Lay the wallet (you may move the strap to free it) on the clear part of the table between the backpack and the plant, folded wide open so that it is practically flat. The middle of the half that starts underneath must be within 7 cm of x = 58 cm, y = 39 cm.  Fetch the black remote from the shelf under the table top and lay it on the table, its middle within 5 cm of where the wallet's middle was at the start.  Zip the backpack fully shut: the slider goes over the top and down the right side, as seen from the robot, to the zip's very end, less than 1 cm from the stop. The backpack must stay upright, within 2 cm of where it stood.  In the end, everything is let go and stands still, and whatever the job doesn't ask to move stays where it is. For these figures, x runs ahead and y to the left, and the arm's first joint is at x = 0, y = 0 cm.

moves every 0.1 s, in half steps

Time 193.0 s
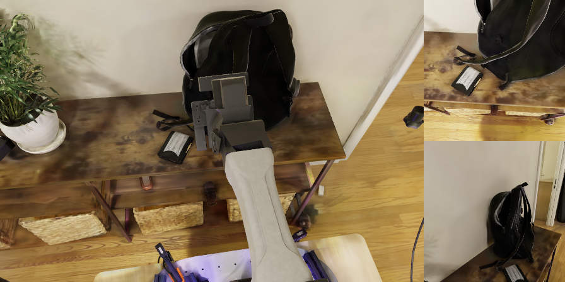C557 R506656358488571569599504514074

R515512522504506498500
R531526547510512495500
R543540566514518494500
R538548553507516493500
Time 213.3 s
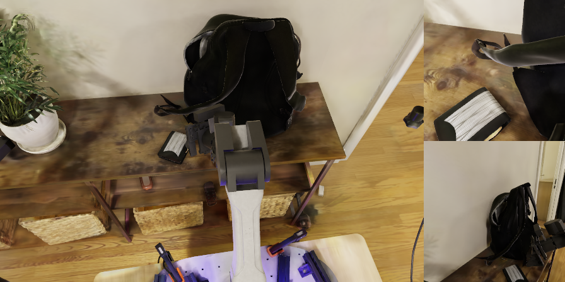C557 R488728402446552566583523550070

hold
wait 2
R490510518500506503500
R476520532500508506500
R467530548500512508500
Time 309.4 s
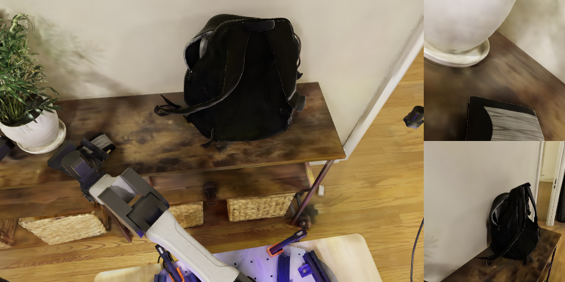C557 R398740394457540581571460558073

R465416485535498470500
R463420488534498468500
R463426493534498468500
R465434500533498473500
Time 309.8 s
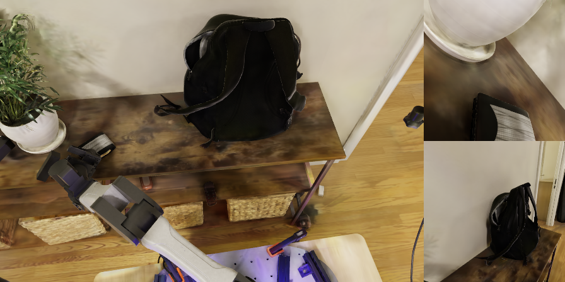C557 R396738391463539584561441553072

R469442502529498477500
R473450506521498489500
R476458508514498499500
R479462511509496505500
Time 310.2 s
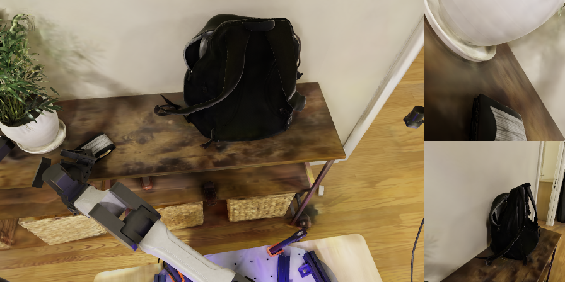C557 R395738390468536588551429548072

R481468510506496508500
R479474508505496510500
R481478510505496510500
R479478508505496510500
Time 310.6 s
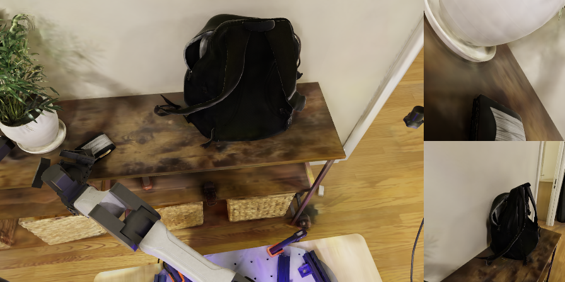C557 R394737390468536588551428547072

R482478508505496510500
R482478508505496510500
R482478508503496511500
R482478508503496511500
R482478508503496511500
R481478507503496511500
R482478508503496511500
R478468510507496517500
R472458513510496519500
R474460514510496519500
R474460511510496519500
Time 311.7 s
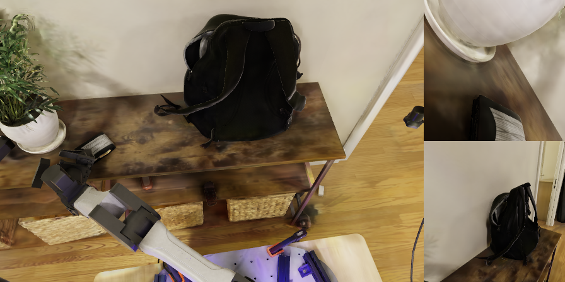C557 R394737390469535588551428547072

R474460511510496519500
R474460511510494519500
R474460511510494519500
R474460511508494518500
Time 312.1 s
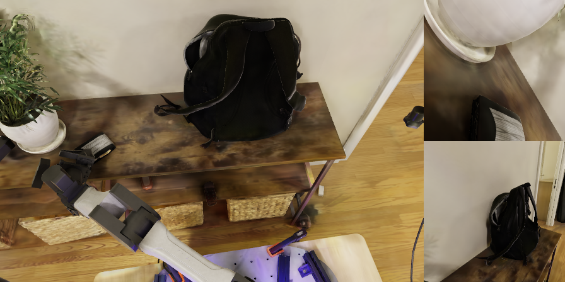C557 R394737390469534588551427546072

R474460511508496518500
R474460511507496519500
R471448514511496523500
R468438517514496529500
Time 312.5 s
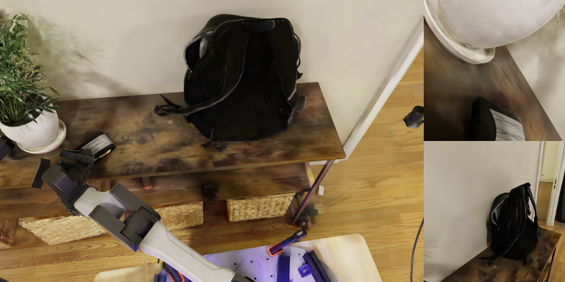C557 R394737390468534588551428546072

R470438516516496527500
R473440516513498525500
R477440514512500522500
R477440514511500521500
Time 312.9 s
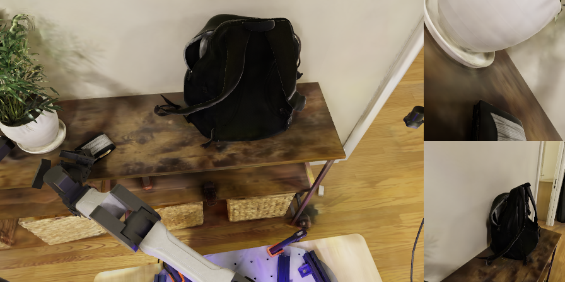C557 R393737391466531588553429546072

R479440514511500521500
R479440514510500519500
R481442512511500518500
R484448512508500515500
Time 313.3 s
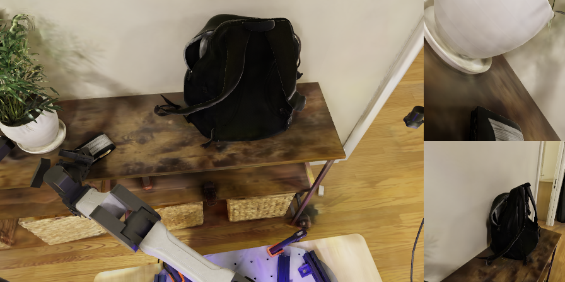C557 R392736391464528589556430545072

R486454509506500511500
R490462508505500507500
R492466506503500505500
R492468506
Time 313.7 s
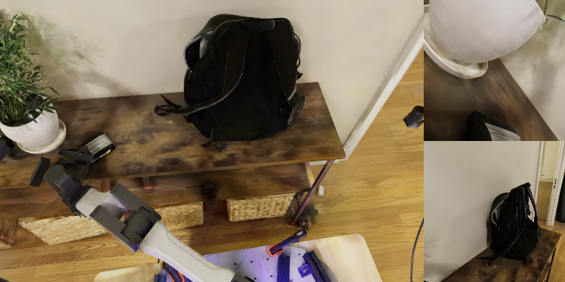C557 R392734391463526589558431544072

R493470505
R493470505
R493474505
R496482502
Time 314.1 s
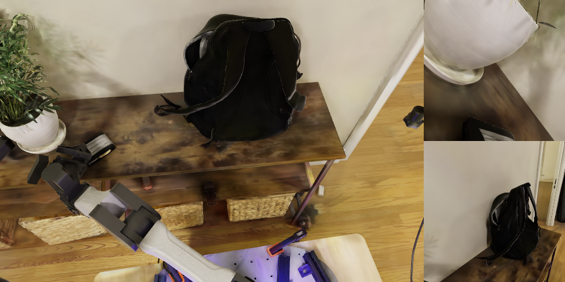C557 R391731392463524590559432543072

R500494500
R501506499
R503512497
R503514497
R503512497
R503512497
R503512497
R503512497
R503512497
R508524494495502490500
R512536489492502485500
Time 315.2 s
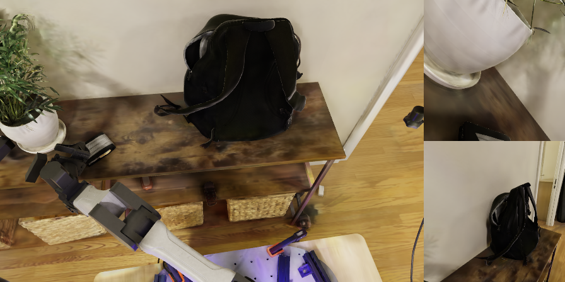C557 R390729392463524590559432543072

R514538488489502482500
R515540489489500479500
R516538491490498478500
R514532494493498481500
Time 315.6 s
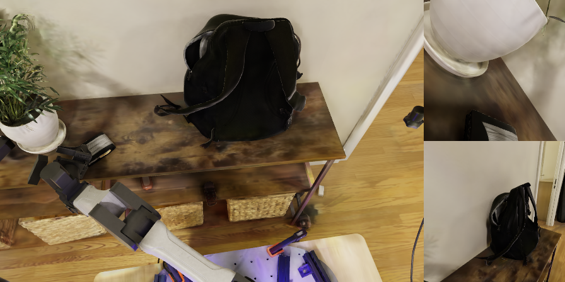C557 R392733391465530588554430546072

R514526499495498485500
R516522506496498486500
R518518510497498489500
R518518513497498489500
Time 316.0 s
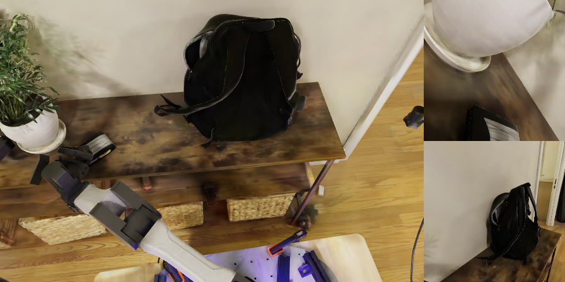C557 R393734392465533588553429547072

R513516509498498490500
R509514502498498490500
R504512498500498492500
R501512496500496492500
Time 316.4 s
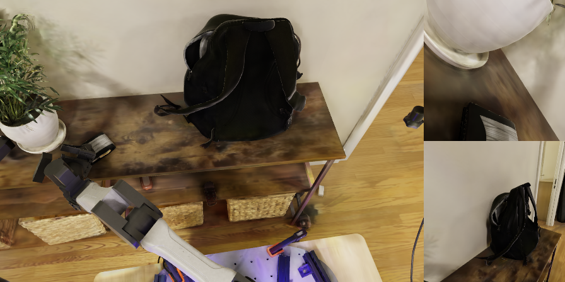C557 R394735393466533588553429547072

R501512496500496492500
R501512496500496492500
R503512497498498493500
R503512497498498493500
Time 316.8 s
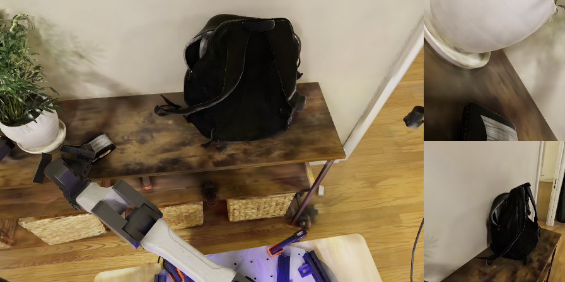C557 R394735393465534587551428548072

R503510497
R500508497
R501506499
R501506499
R501504499
R500504497
R500504497
R500504500
R501504501
R500504500
R500504500
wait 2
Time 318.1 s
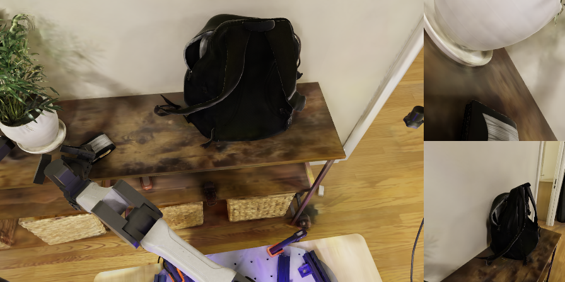C557 R394736393465535587549428549072

hold
R501504499
R501506499
R501506499
R503506500
R507508504
R512510508
R512508511
R512504514
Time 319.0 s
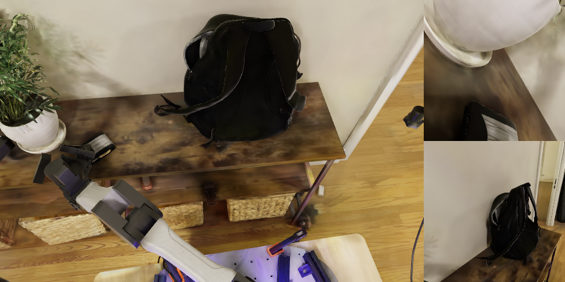C557 R394735393465535587549428549072

R514500518501502501500
R514496521504502501500
R514492523507500498500
R514486523510500495500
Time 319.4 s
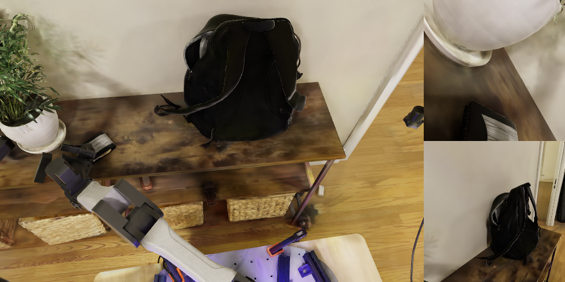C557 R395735394465535587548427549072

R514480526514498494500
R513474528516498491500
R513468530521496489500
R512464532521496489500
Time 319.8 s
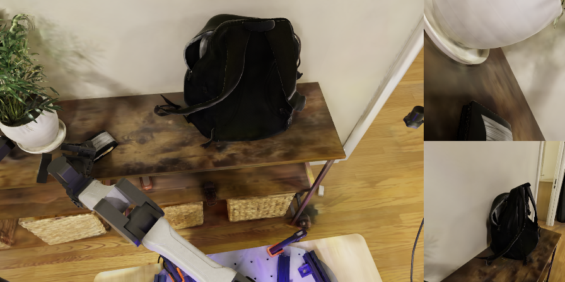C557 R396734396465533588542422546072

R512458535522496490500
R512454538522498493500
R516452542523498499500
R518452546520500505500
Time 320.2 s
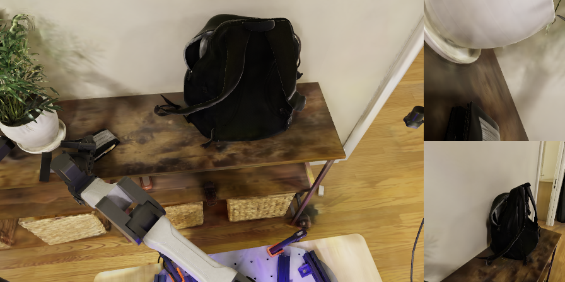C557 R397731399465530589536417542072

R516458542517500508500
R515464535515500508500
R510468528512500508500
R506472524512498508500
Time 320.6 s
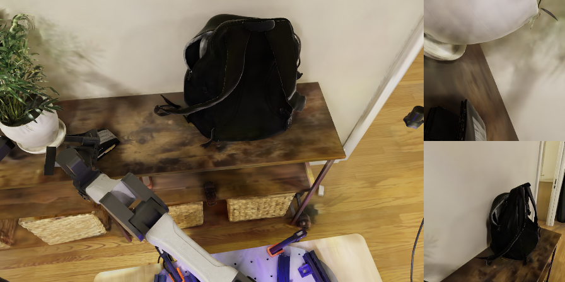C557 R400728404466525590537415538072

R504474520510498507500
R504476517510498507500
R504478514507500507500
R503480511507500507500
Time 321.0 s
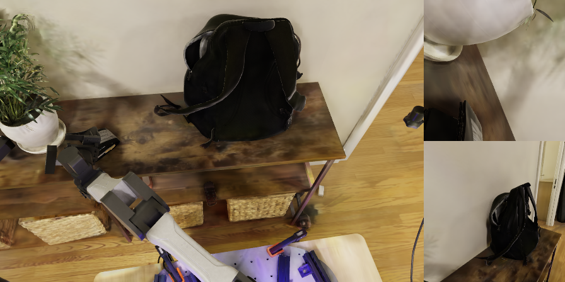C557 R400727405465524591537415537072

R502482510506500505500
R502482510506500505500
R502482510506500505500
R502484510506500505500
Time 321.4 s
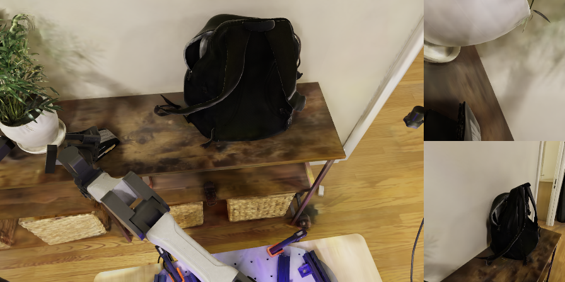C557 R400727405465523591538415536072

R502488507504500504500
R500492503
hold
hold
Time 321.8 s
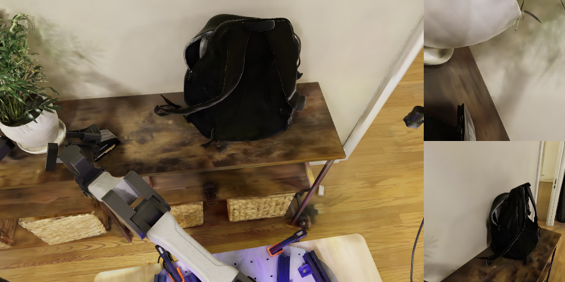C557 R401725406465520591540415534072

hold
hold
R507496504499506516500
R516490512500514530500
R524488519498520544500
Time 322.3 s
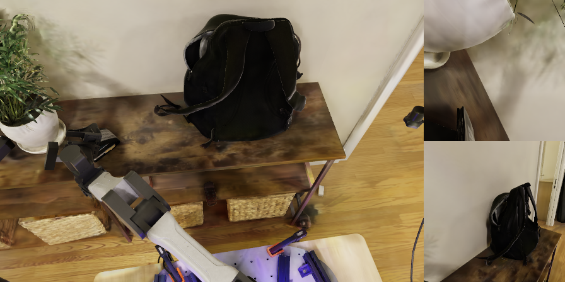C557 R400724407464519592543416534072

R532488524497524551500
R538490526496526555495
R541490526495528557495
R540494525495528560493
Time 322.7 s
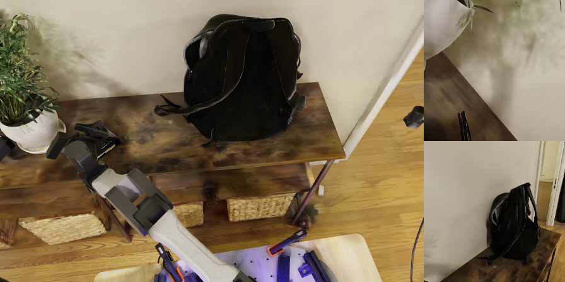C557 R405721411469511595566431530065

R540496525493528561500
R538500523493526561495
R538502523491526561500
R538506523491524561495
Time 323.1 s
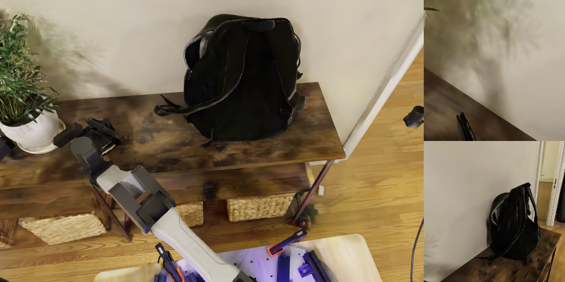C557 R409720414476507597585453524060

R538510523491524561500
R538512523488524562494
R538516523488524562500
R541526529483518558500
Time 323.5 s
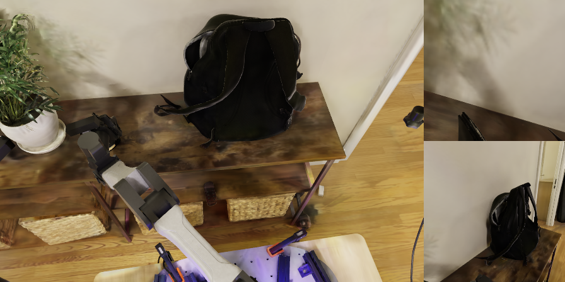C557 R414721418482506598595476519052

R544536537477510555500
R549550544471502550500
R549564547466494544500
R541568535463486532500
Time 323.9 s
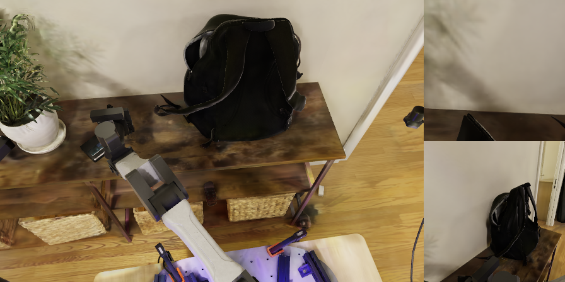C557 R424724427484510598599505515052

R529568521463478523500
R516566509464474513500
R510564501465470509500
R497548492471476506500
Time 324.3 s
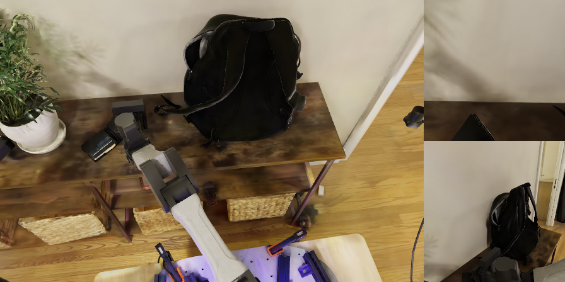C557 R430731432474519595596515524052

R501544490475476504500
R505540491476478503500
R508538494477478501500
R508536491479484500500
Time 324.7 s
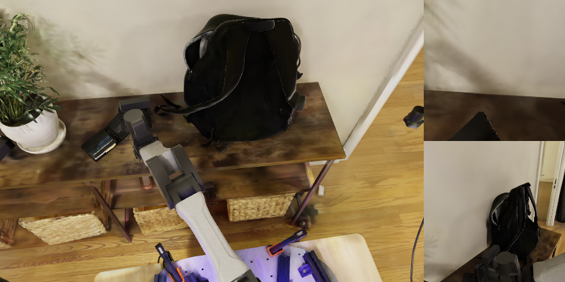C557 R431733433465524591593518532052

R508532491480486498500
R507530490483486498500
R507528490484484497500
R512526492484484497500
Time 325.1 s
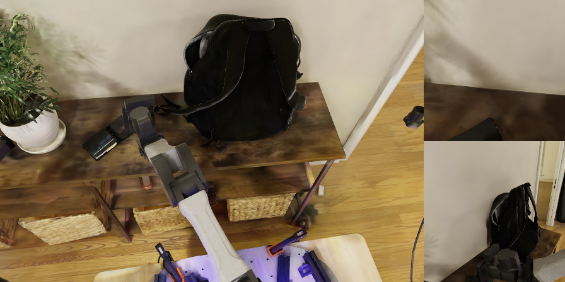C557 R433735434458527587590520538052

R517528493486484495500
R514526494486486495500
R508524491487490494500
R501522490488494495500
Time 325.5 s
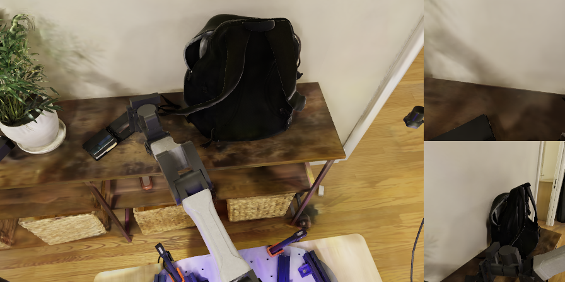C557 R435737434454529584588521542052

R497520489488496495500
R497516489491498495500
R497516492491498495500
R498512493493498496500
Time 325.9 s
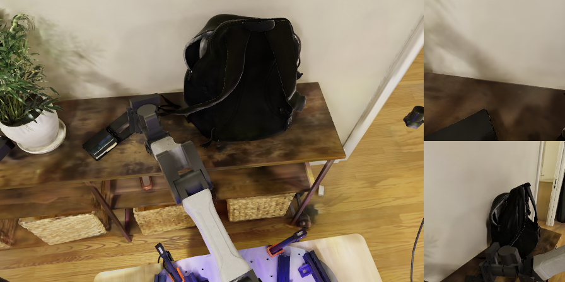C557 R435738434453532582588521542052

R498508496
R500504497
hold
hold
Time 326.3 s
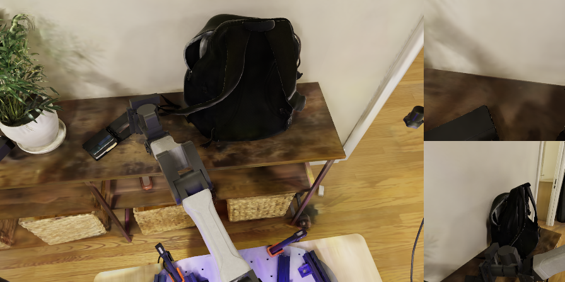C557 R435739433453534581588521542052

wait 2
R494450513512500505500
R487404523522500512500
R483358533533500517500
R485362532531500517500
R482320538541500521500
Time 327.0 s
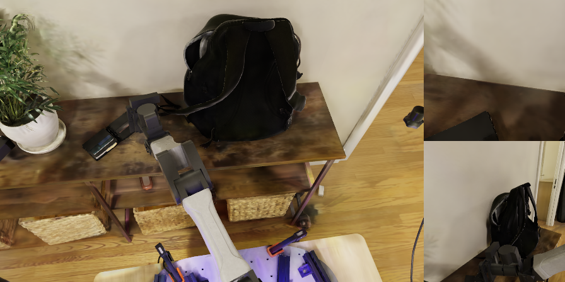C557 R435736434452530583588521543052

R482332535536500519505
R485354529531500517505
R501362501520502510500
R520368472510504504500
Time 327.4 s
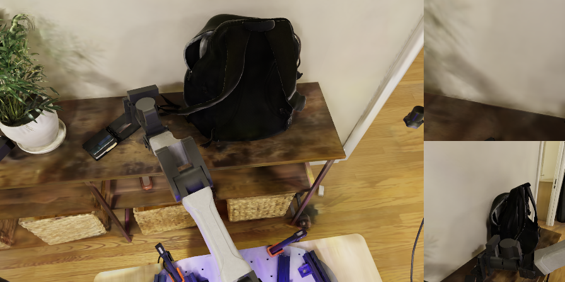C557 R434726436451522585587521545057

R533382449500506497500
R536382451501508496500
R538394451501508496500
R531418466503510497500
